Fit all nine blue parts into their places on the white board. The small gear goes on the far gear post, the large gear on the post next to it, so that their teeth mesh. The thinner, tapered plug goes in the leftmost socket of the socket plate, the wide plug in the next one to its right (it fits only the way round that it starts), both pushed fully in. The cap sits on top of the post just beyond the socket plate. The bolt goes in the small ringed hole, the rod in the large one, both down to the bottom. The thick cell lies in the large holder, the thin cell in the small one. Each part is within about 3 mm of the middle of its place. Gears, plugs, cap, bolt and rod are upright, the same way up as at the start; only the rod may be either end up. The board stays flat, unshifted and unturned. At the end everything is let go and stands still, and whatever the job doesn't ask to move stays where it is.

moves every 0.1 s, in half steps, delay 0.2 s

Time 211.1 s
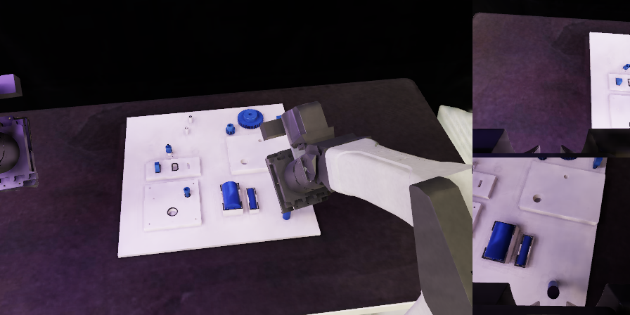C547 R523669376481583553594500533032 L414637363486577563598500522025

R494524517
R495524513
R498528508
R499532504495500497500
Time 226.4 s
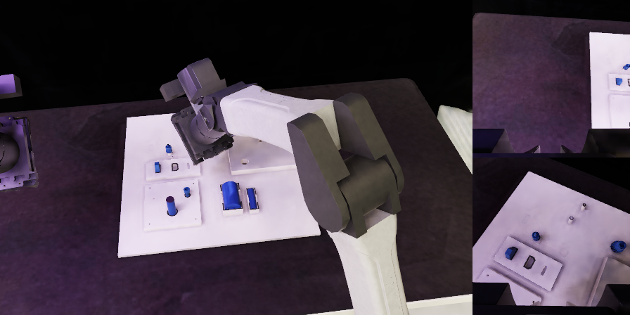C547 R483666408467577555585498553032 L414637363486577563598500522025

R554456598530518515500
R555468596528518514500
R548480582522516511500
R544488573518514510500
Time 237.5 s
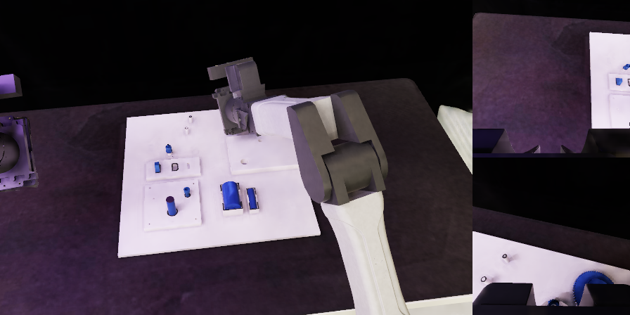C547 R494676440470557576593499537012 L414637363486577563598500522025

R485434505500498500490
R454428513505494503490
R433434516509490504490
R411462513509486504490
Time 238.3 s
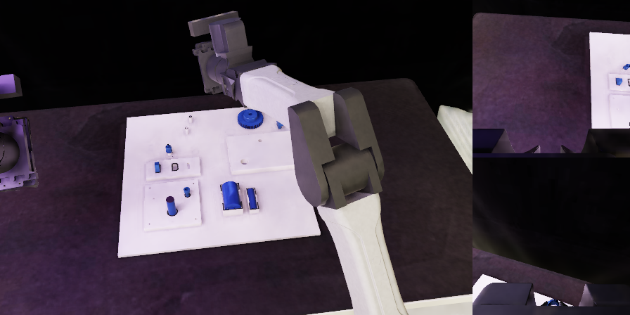C547 R479646448461538584590499543012 L414637363486577563598500522025

R462620504485492493490
R470618498487494493490
R473606492489494495490
R475594493491494496490
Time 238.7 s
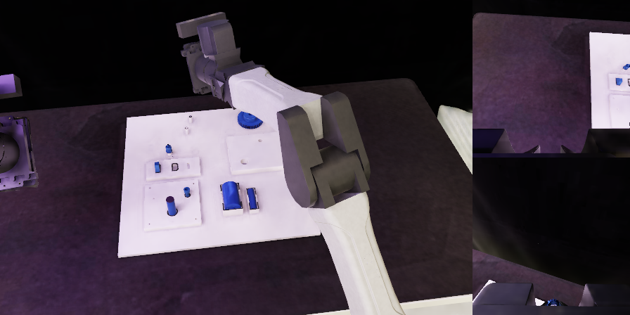C547 R476652449460540582590499544012 L414637363486577563598500522025

R477602493489494495490
R478614489487494493490
R478616487485494493490
R479622485485494493490
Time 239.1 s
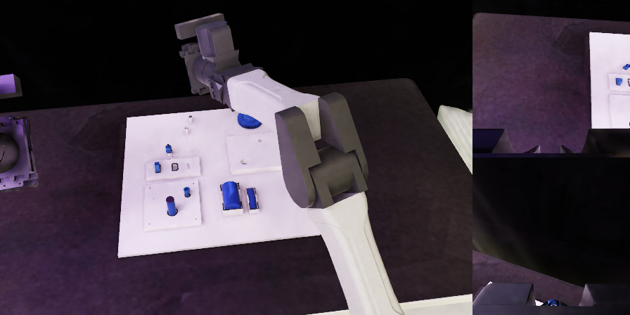C547 R475651450459537583590499544012 L414637363486577563598500522025

R477624483485494493490
R479622483485494493490
R479624483483494492490
R479622483485496493490
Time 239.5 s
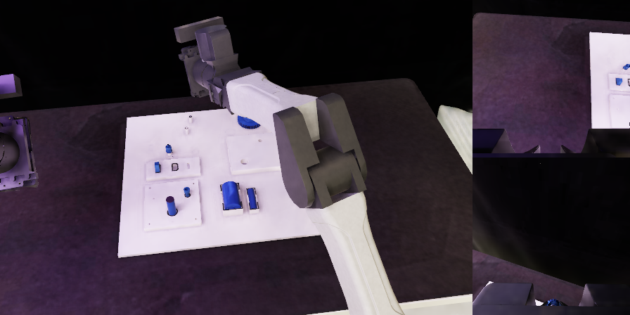C547 R475653450459537583589499545012 L414637363486577563598500522025

R479618483485496493490
R481614484485496493490
R483610486485496493490
R485608486485496493490
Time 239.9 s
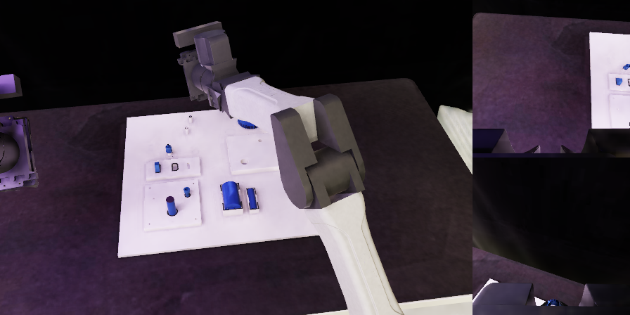C547 R474655450458537583589499545012 L414637363486577563598500522025

R486608487485496493490
R487606485485496493490
R489600485485496493490
R493578486487498493490
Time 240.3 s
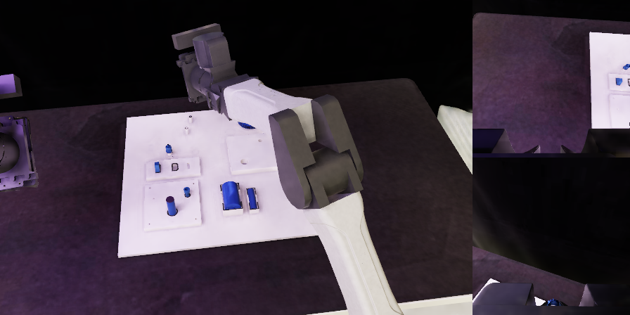C547 R473659450458538582589499546012 L414637363486577563598500522025

R495540493493498496490
hold
R502484502
R503482503
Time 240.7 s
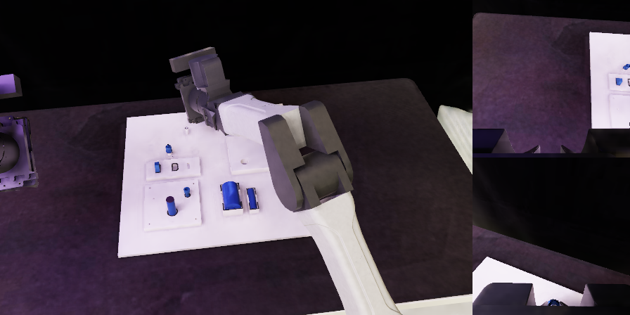C547 R472671447459545579588499547012 L414637363486577563598500522025

R502484502
R502484502
R503484503
R503484503
R503484503
R503484503
R503486503
R502486502
R502486502
R502486502
R502486502
R500486500
R500486500
R500486500
R500488502
R500488502
R500492502
R500494502
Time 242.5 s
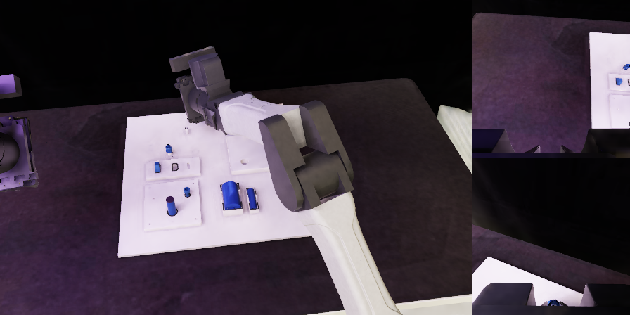C547 R472670447458545579588500547012 L414637363486577563598500522025

hold
hold
hold
hold
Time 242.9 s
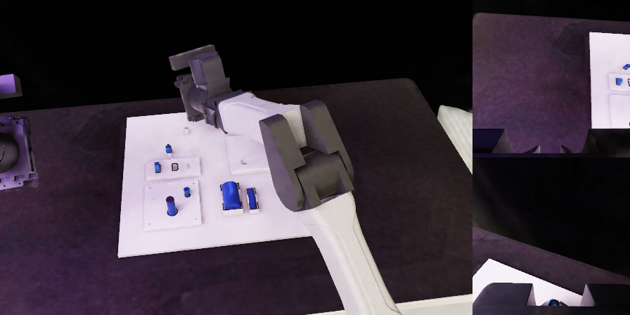C547 R471669447458544579588500547012 L414637363486577563598500522025

hold
R498504500
R496508499
R496510499
R496512499
R496516499
R498518500
R498522500
R496524499
R498526500
R498530500
R498530500
R496530499
R498530500
R498530500
R498530500
R496530499
R498530500
R498532498
R499534496
R499532494
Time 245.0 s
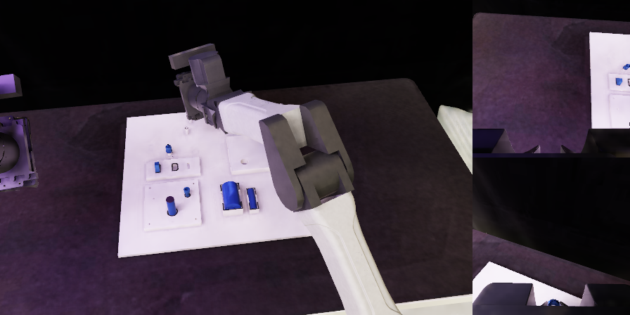C547 R471669448457542580588500547012 L414637363486577563598500522025

R499528496
R499528496
R499524496
R499522496
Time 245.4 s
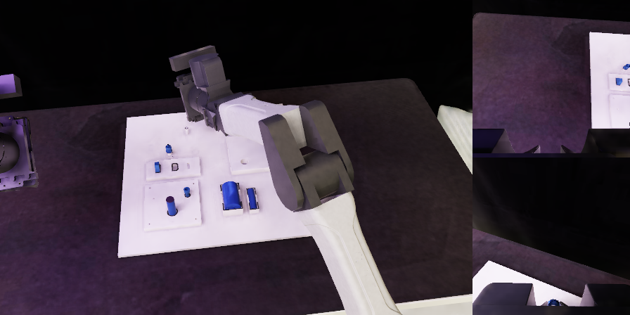C547 R471670448458542580588500547012 L414637363486577563598500522025

R499514496
R498506498
R498504498
hold
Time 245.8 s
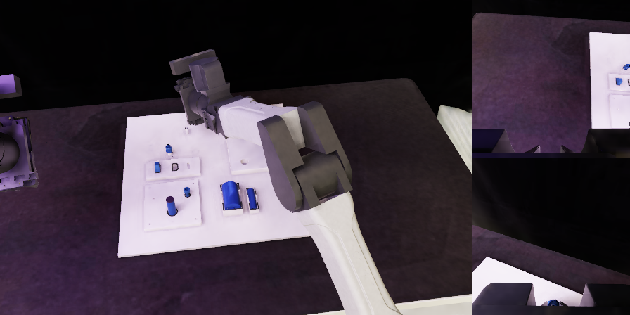C547 R471672447458544579588500547012 L414637363486577563598500522025

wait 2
R498504500
R496504501
R496504501
R495504503
R497504503
R497504505
R497502503
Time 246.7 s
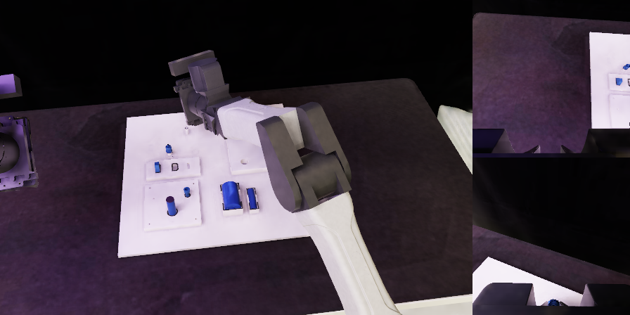C547 R471673448457543580588500547012 L414637363486577563598500522025

R498502502
R498498502497500497490
R498500502495500497490
R500502502491500496490
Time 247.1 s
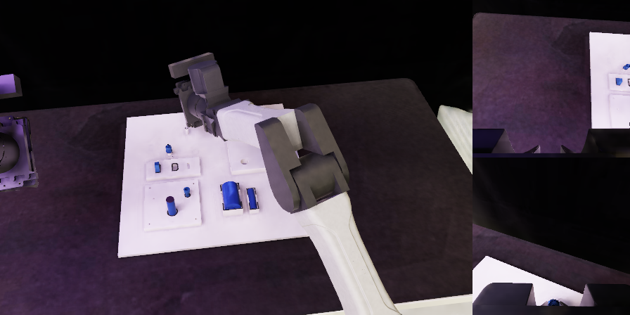C547 R470674448457543579588500547012 L414637363486577563598500522025

R498502500491498496490
R498504500491498496490
R498506500491500496490
R500508500489500494490
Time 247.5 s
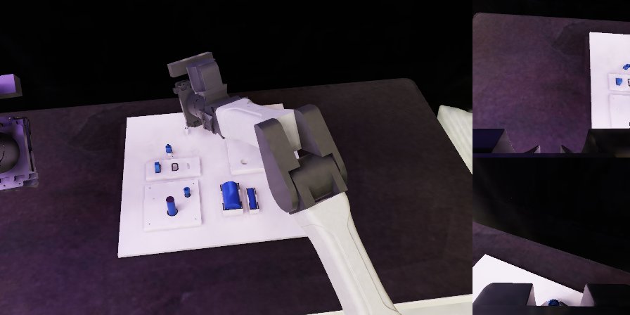C547 R470675448458546578588499547012 L414637363486577563598500522025

R500508500489500494490
R500506498489498495490
R500504498491498496490
R500502498493500496490
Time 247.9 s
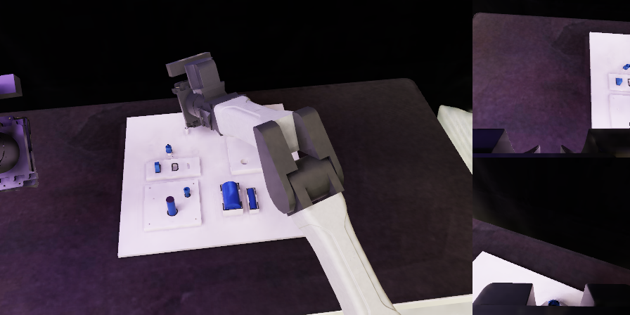C547 R470676448459550576588499547012 L414637363486577563598500522025

R502502498495500497490
hold
hold
hold
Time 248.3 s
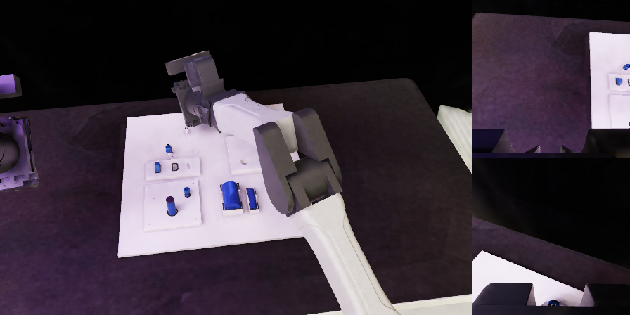C547 R470676449460552576588499547012 L414637363486577563598500522025

hold
hold
hold
hold
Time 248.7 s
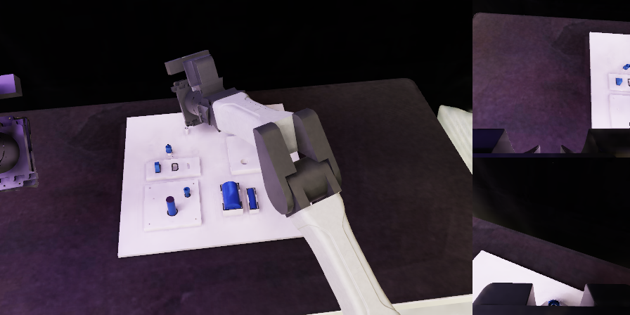C547 R470676449460552575588499547012 L414637363486577563598500522025

hold
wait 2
R500500498498500500517
R500500498498500500517
R500498498498500500517
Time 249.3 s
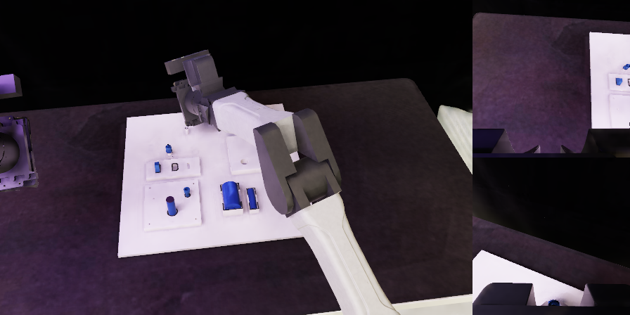C547 R470676448460553575588499547012 L414637363486577563598500522025

R500490502
R500474502
R500468498505500503500
R500458500505500503500
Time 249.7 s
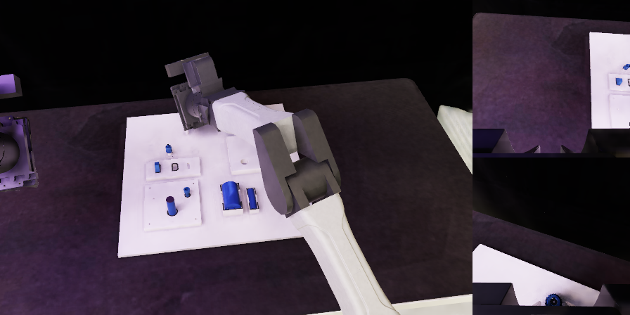C547 R471678447461556573588499547029 L414637363486577563598500522025

R500448498
R504432499
R507416497
R532404493502504500500
R557392490500508500500
R555394491502508502500
R571400495503512503500
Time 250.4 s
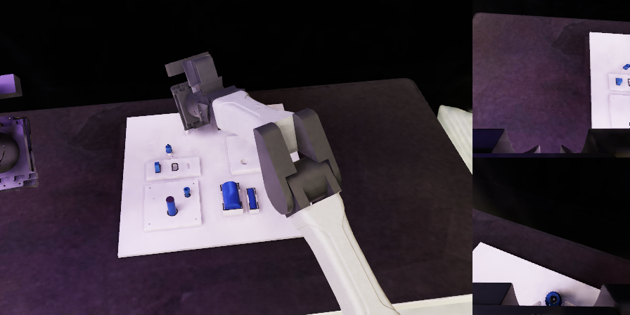C547 R472677445462559571588499547029 L414637363486577563598500522025

R588410501503516503500
R599422497502516502500
R605424496502518502517
R605422496503518503517
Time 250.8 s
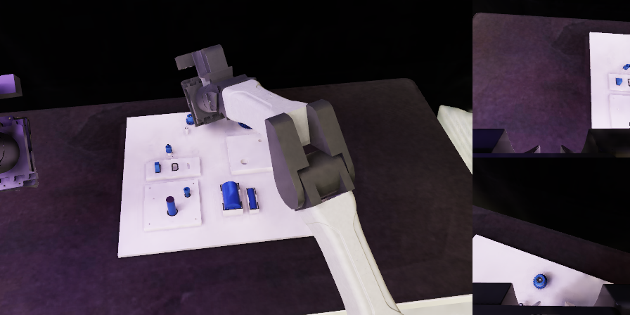C547 R482674442467564569590499543029 L414637363486577563598500522025

R597418496505518503509
R587416496507516504500
R576418498509514504500
R566422500509512504500
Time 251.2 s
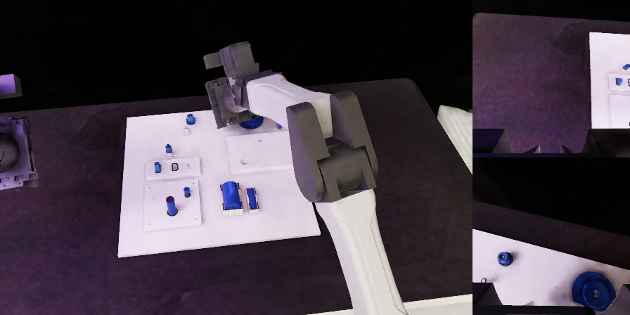C547 R497674440475569567593499536046 L414637363486577563598500522025

R547426502511510505500
R538432502511508505500
R534436501511508505500
R534436503513506505500
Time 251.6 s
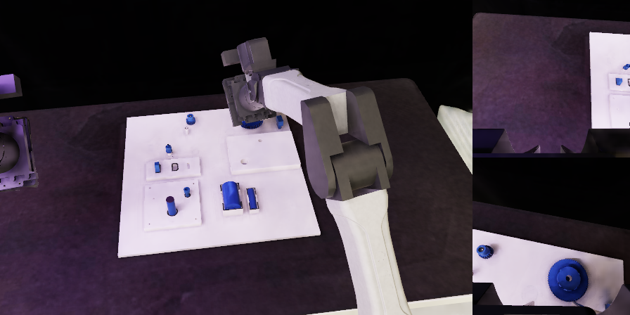C547 R504673439478571567595499532046 L414637363486577563598500522025

R536434506513508505500
R528434510515506505500
R522434513517506506500
R515438514519504506500
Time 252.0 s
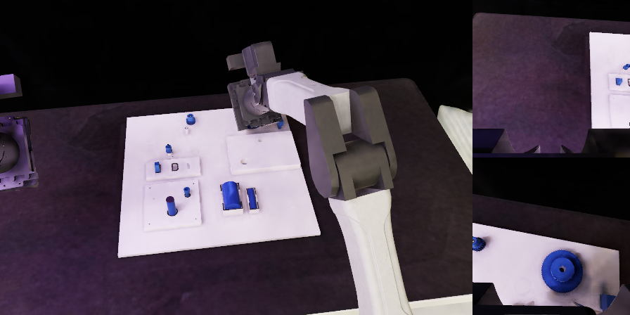C547 R507676438480573565595499530046 L414637363486577563598500522025

R513440515519504506500
R510432521521504507500
R510432521521504507500
R510430521521504507500
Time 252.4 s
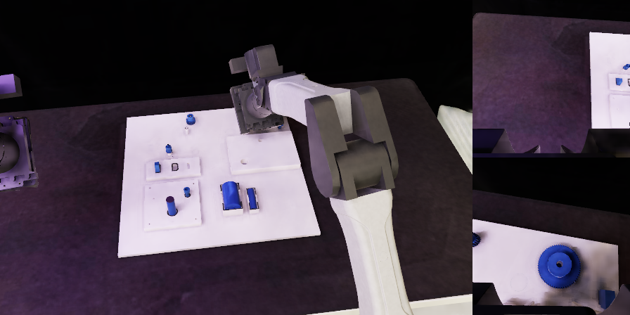C547 R508677437480574564595499530046 L414637363486577563598500522025

R510430521521504507500
R510430521521504507500
R510430521521504507500
R510432521519504506500
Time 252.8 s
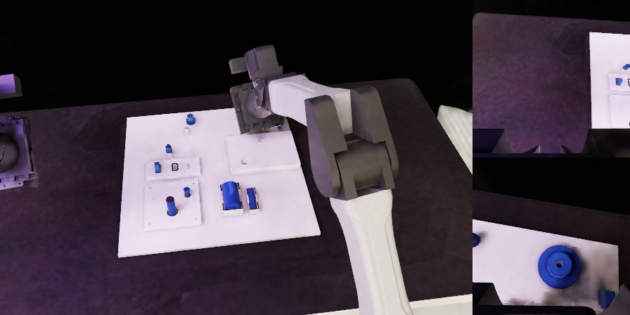C547 R508677437480573565595499530046 L414637363486577563598500522025

R506436522517502506500
R502450521515502505500
R497474512510500502500
R495498503
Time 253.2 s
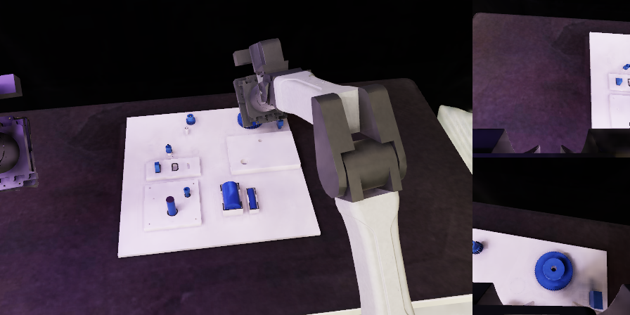C547 R510669439479568570596499529046 L414637363486577563598500522025

R497514495
R497516493
R497516493
R499512496
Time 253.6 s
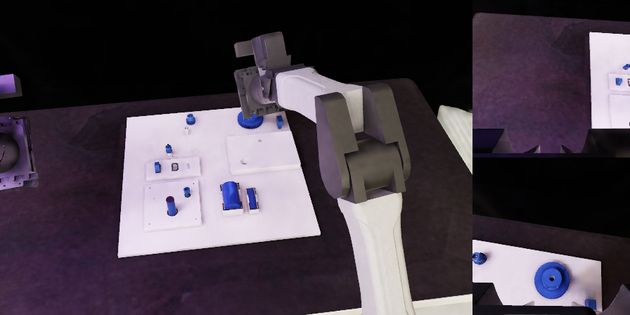C547 R509667440479566572596499529046 L414637363486577563598500522025

R501512496
R501512496
R501512496
R501512496
R501512496
R496514509
R493518521
R488522538
R484528546
R489532532494500499500
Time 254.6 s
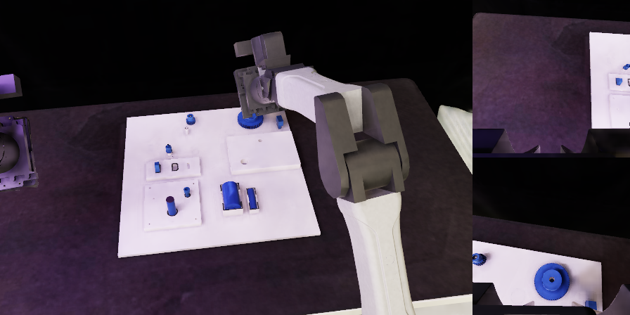C547 R509667443479565573596499529046 L414637363486577563598500522025

R492538519490500498500
R493538513490500498500
R493534513492500498500
R494536509492500498500
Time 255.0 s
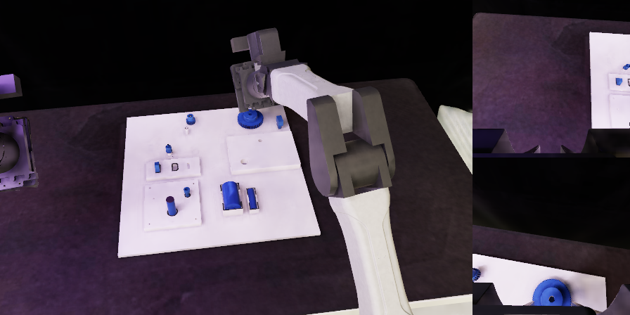C547 R507669448479565573596499529046 L414637363486577563598500522025

R495538505492500498500
R495532503494500499500
R496532501494500499500
R496532501
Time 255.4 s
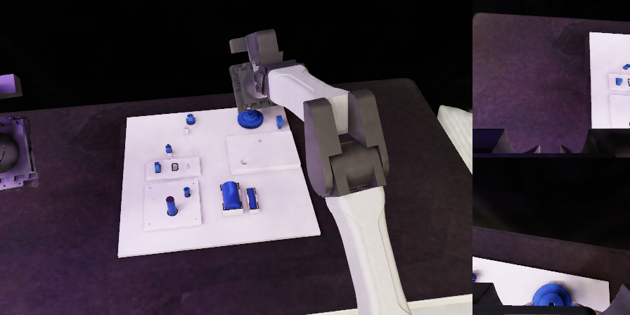C547 R507671449479565573596499529046 L414637363486577563598500522025

R496534501
R496540501
R496538501
R496536501
R496534501
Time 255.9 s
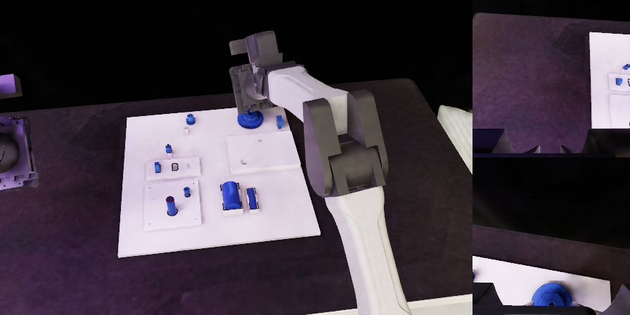C547 R507672449479566572596499529046 L414637363486577563598500522025

R496534501
R495532503
R495528503
R495514503
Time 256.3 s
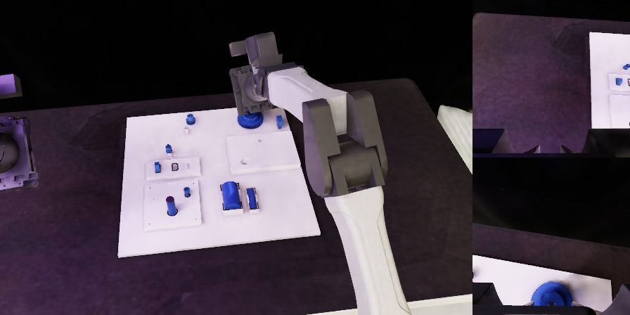C547 R507674449479567571596499529046 L414637363486577563598500522025

R494494507
R497492505
R495492505
R497494505
R497494505
R497494503
R498494502
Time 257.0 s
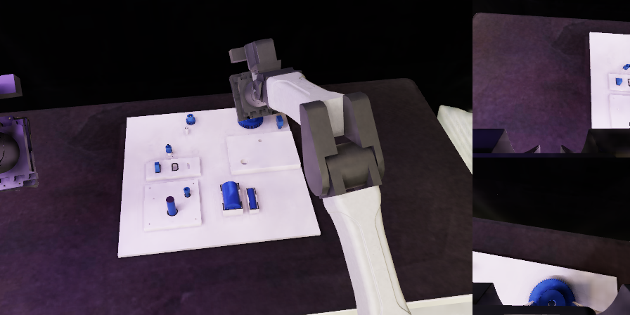C547 R507677449479568571596500528046 L414637363486577563598500522025

R498494502
R498494502
R498494502
R498494500
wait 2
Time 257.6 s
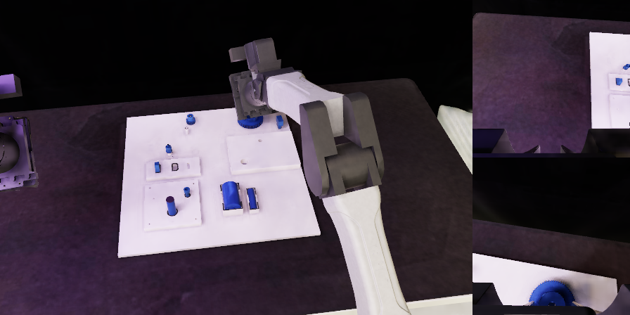C547 R506677450479567571596500528046 L414637363486577563598500522025

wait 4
R502498500500500500460
R502498500500500500460
R500500500500500500469
R500500498500500500471
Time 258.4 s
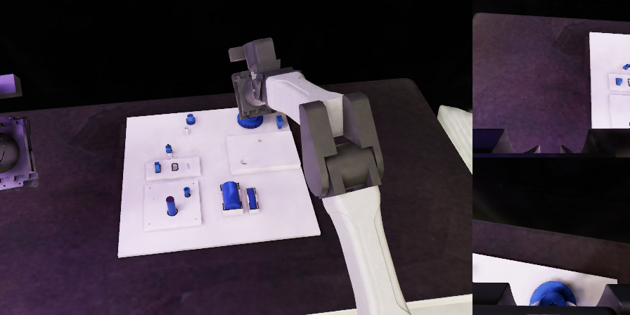C547 R506677450479567571596500529030 L414637363486577563598500522025

R500500498500500500471
R500498500500500500471
R502486500
R500472500
R493446496500498500490
R485418493502496500490
R461414483504492501490
R441420469505488503490
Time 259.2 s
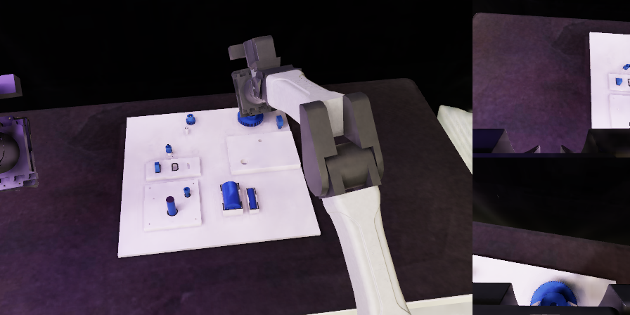C547 R505673451479566572596500529030 L414637363486577563598500522025

R438428464503486503490
R429430460507484504490
R427436460509484504490
R427444460511484505490
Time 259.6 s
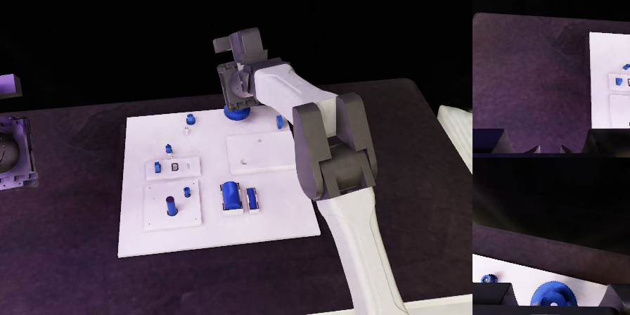C547 R495668448473564572594500535030 L414637363486577563598500522025

R442450473511486506490
R439448479515486507490
R435442480517486508490
R444440484517488508490
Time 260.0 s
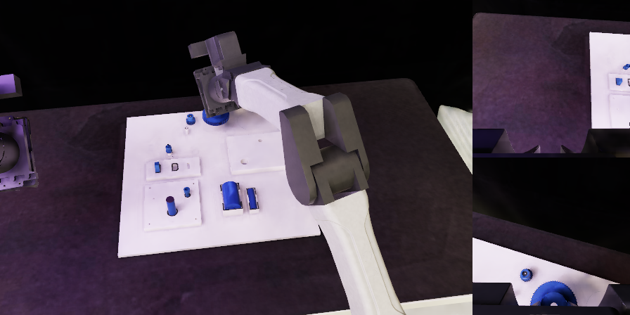C547 R484668442467563570591500542030 L414637363486577563598500522025

R442440483519486508490
R446444486519488508490
R467446493517492508490
R482460498513494507490
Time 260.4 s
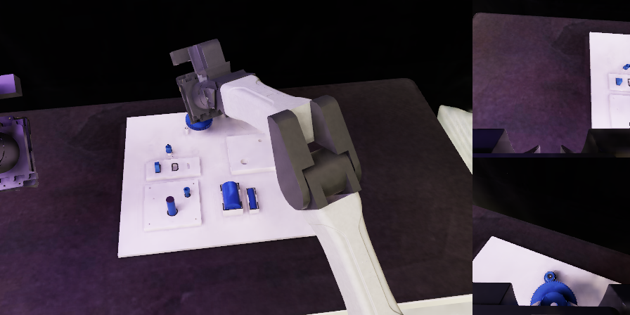C547 R474668438462560570588500548030 L414637363486577563598500522025

R493470503511496506490
R499470504511498505490
R500472502509498504490
R498472502509498504490
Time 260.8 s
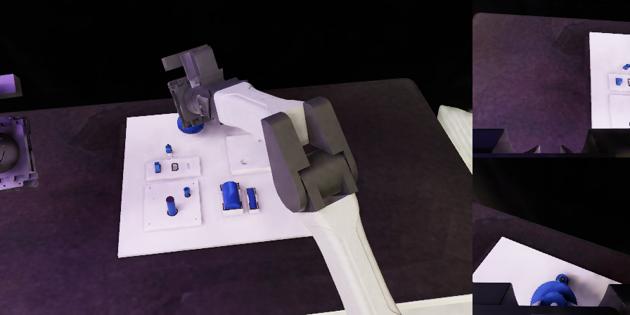C547 R472669437460558571587500549030 L414637363486577563598500522025

R498468502509498504490
R496472501507498504490
R494474499507496504490
R494474499507496504490
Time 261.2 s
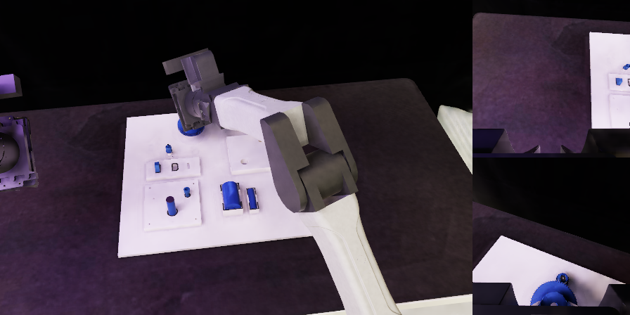C547 R472671438460558571587500549030 L414637363486577563598500522025

R493482496505496503490
R493486494505498503490
R493484496505498503490
R495482497
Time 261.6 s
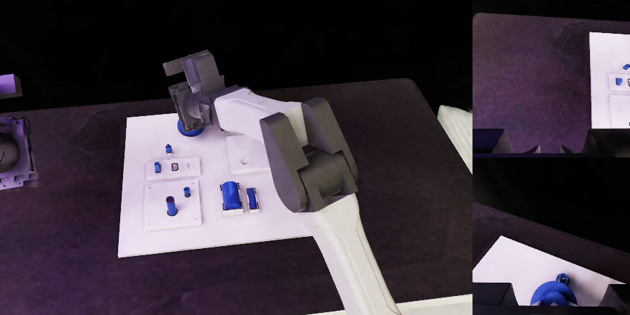C547 R471671438460557572587500549030 L414637363486577563598500522025

R495478497
R496476499
R498478500
R498478498
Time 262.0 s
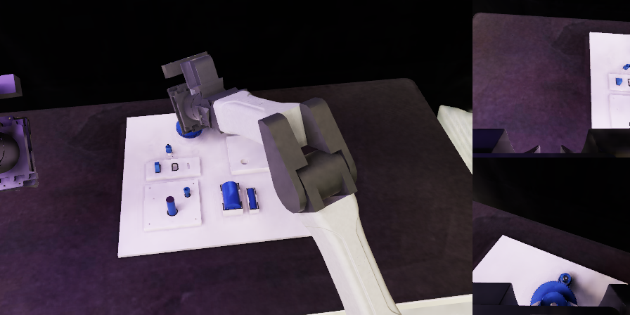C547 R471672437459556572587500550030 L414637363486577563598500522025

R498480498
R498478498
R498478500
R498478500
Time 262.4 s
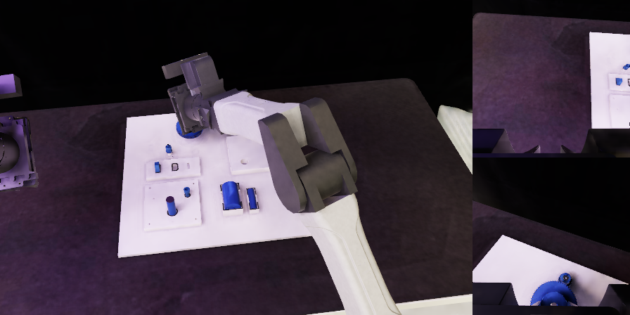C547 R471672437459556572587500550030 L414637363486577563598500522025

R498482500
R500492500
hold
R502508500
